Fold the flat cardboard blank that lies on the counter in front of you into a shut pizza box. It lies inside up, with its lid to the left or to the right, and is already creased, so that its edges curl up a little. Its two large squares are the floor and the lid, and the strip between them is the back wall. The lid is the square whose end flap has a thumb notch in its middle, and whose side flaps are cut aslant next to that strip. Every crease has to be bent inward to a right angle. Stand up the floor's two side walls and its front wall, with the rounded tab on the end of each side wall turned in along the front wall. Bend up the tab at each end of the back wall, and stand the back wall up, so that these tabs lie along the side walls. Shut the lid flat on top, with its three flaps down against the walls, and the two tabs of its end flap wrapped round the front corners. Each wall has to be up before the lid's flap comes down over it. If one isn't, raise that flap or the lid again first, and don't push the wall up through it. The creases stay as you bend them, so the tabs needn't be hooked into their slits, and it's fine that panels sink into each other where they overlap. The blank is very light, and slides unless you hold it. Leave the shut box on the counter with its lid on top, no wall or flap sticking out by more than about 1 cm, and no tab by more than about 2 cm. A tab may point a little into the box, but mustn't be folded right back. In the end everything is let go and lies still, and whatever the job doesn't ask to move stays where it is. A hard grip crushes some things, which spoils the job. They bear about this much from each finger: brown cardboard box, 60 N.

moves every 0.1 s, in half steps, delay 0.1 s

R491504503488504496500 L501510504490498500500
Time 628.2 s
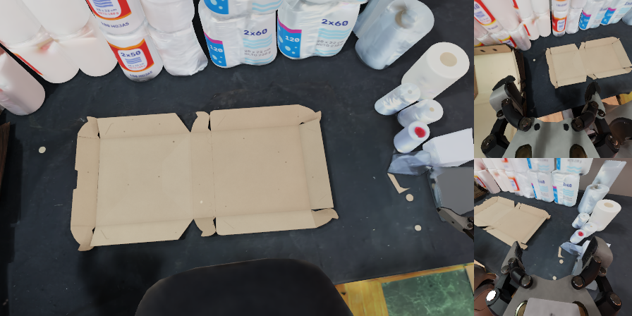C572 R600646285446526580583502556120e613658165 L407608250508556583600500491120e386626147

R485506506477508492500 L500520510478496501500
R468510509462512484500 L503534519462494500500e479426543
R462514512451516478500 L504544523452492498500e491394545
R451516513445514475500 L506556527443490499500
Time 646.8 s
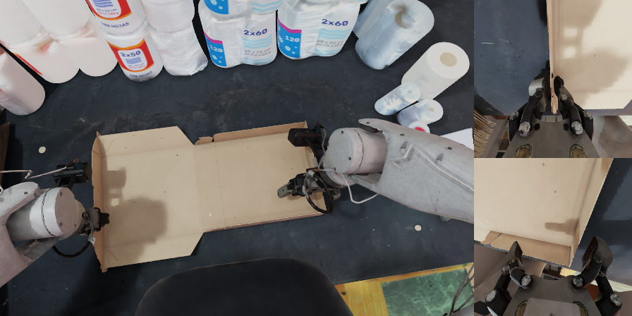C572 R540693293481598499597519517121e594582249 L419695269499600508599499517002e389585208

R535504570539504472500e452474496
R529504549528502478500
R514504525514502488500
R506504503
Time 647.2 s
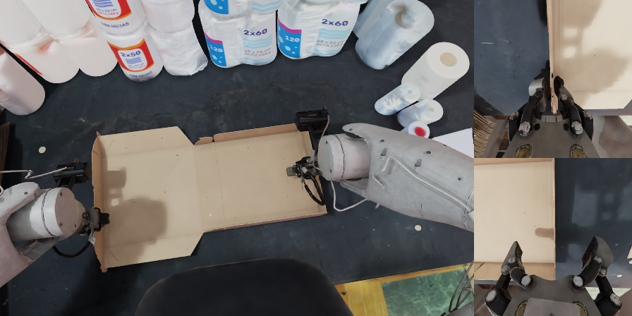C572 R546693305496598521599500516121e588579249 L419695268499600508599499517002e389585208

R501502496
R498502500
hold
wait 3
R500500500498498500460 L500488500500498500540
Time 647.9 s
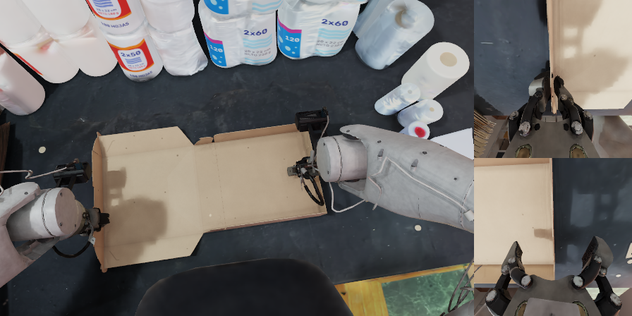C572 R545694304497598521599500516121e587579249 L419695268499600508599499517002e390585207

R500500502500498500460 L500474500500498500540
R500500502500500500460 L500448502500500500540
R500500500500500500460 L497430504500500500540
R500500498498500500460 L500444526504512501540
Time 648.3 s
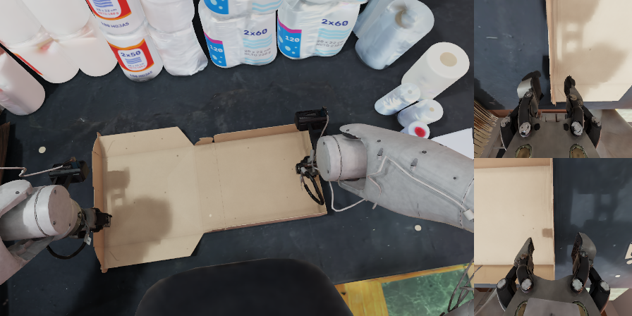C572 R545694305497598521599500516055e587579249 L420685268500600507599499514064e392582206

R500500498500500500460 L506466541504526501540
R500500502500500500460 L514488565500550502540
R500500500500500500466 L521502588500566502535
R500500500500500500482 L523508599500572502520
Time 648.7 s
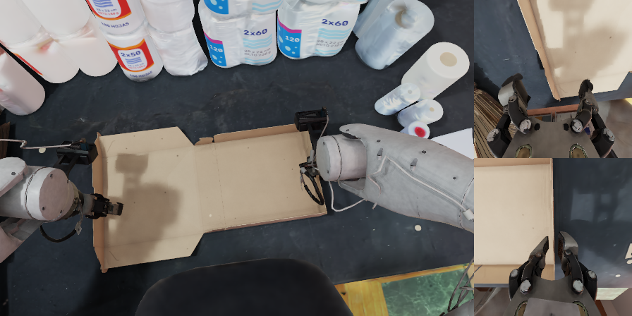C572 R545694305497598521599500516002e587579249 L422682280502600507598500482113e396581212

L525510599498576502508
L527508601500576502500
L527510601500574500500
L527510601500574500500
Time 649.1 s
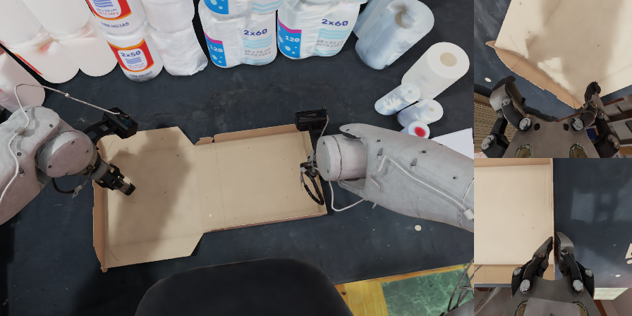C572 R545694305497598521599500517002e587579249 L428683302504600504567500426120e405586232

L525510601500572500500
L522508576500552500500
L516506555500534500500
L507502530500518498500
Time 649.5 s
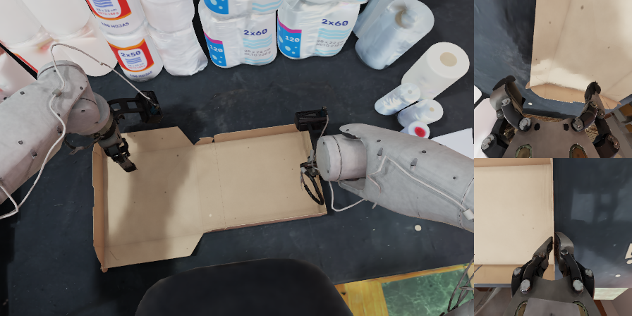C572 R545694305497598521599500517002e587579249 L432684315505600501538500408120e410592242

L504502513
L501500504
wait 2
Le526482502
Le550468504
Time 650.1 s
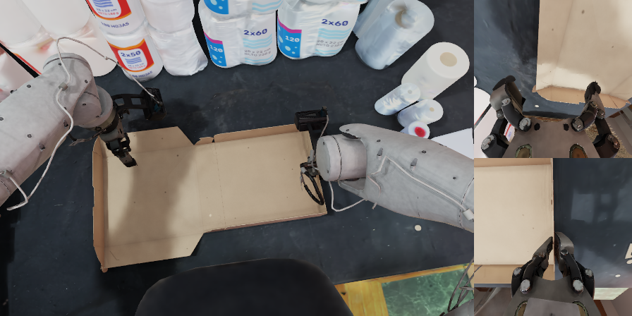C572 R545694305497598521599500517002e587579249 L433685316507600502536499407120e414592244

L492498501e564462504
L492498501e570466505
L494496501e580468505
L494494501e588472506
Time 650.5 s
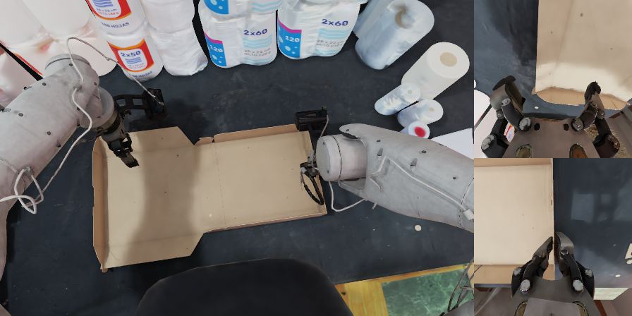C572 R545694305497598521599500517002e587579249 L433686316507600501536499407120e422587245

L491492503
L491492503
L500494502
L504494503
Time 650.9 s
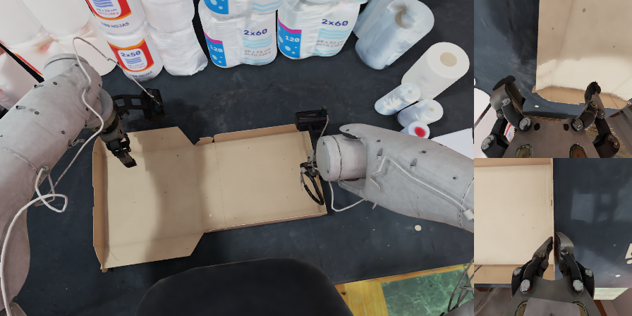C572 R545694305497598521599500517002e587579249 L432685316505600502536499407120e429585245

L502496502
hold
hold
hold
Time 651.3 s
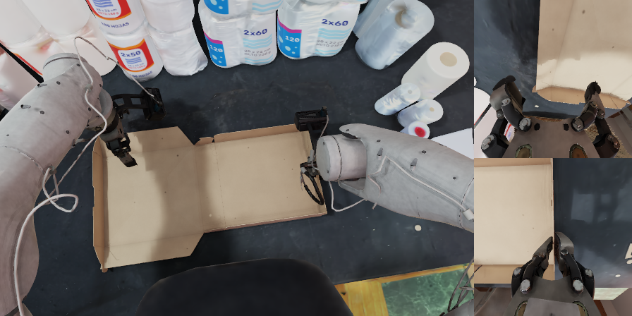C572 R545694305497598521599500517002e587579249 L432685316506600502536499407120e431585245

hold
L500524498
L501550496
L502576488
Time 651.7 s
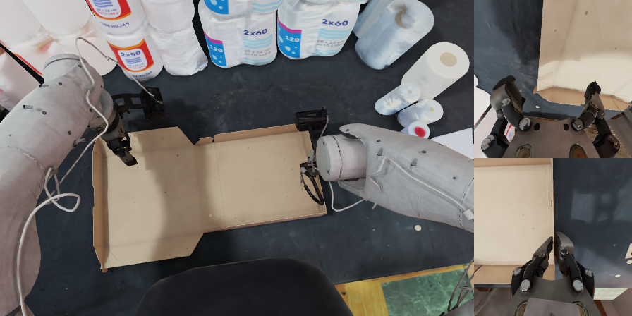C572 R545694305497598521599500517002e587579249 L432689317505600503536501407120e431586246

L504584488
L506564475e474522510
L508538463e472504496
L510502463
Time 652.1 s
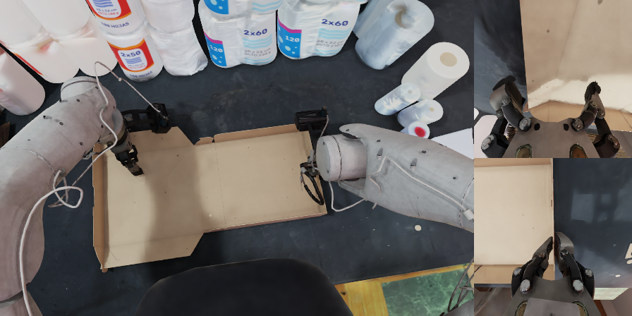C572 R545694305497598521599500517002e587579249 L432701313505600502537500407120e428589248

L509478467
L510472459
L511474455
L509480453
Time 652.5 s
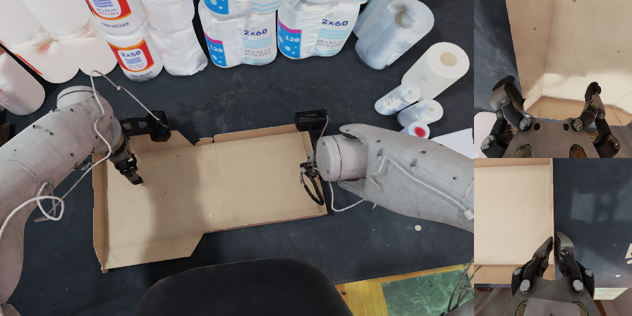C572 R545694305497598521599500517002e587579249 L434695306506600502536500407121e426584243

L507484455e481474469
L502480472500498500500e482482475
L502474490500496500500
L487458504498488500500
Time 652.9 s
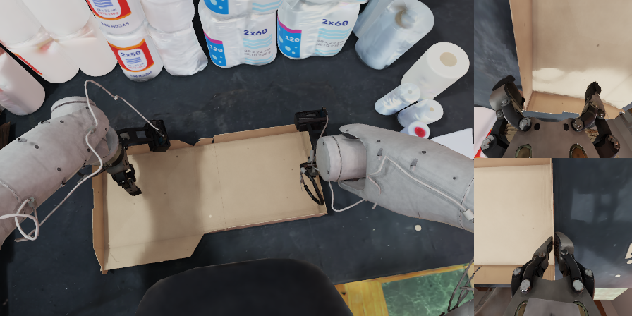C572 R545694304497598521599500517002e587579249 L434691301506600502538500408121e424579238

L472444512500480500500
L434460522502468502500
L408484520502458502500e462510494
L403508513500458502500e453522501
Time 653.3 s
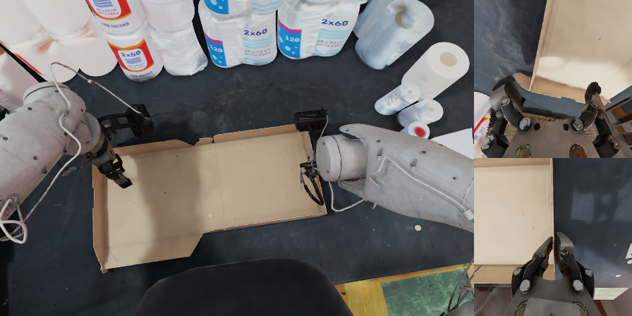C572 R545694304497598521599500517002e587579249 L423684304504600503557500418121e423578236

L420516510500464498500
L453544505500480500500
L477570503500492500500
L513564494496506499500
